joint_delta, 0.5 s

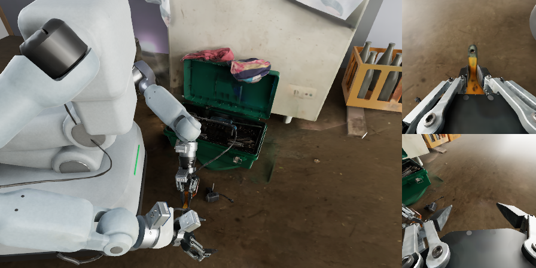R joints -120 54 43 113 29 -4 -10, 293 -335 223, 78 20 -60, 25 -97 1, 101. L joints 57 -70 24 -87 28 10 50, 219 -131 84, -9 -65 -76, -95 28 -13, 22. Camera 232 -705 953, 6 75 -66, 100 -8 0

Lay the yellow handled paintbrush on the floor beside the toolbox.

L462444509684469353488478
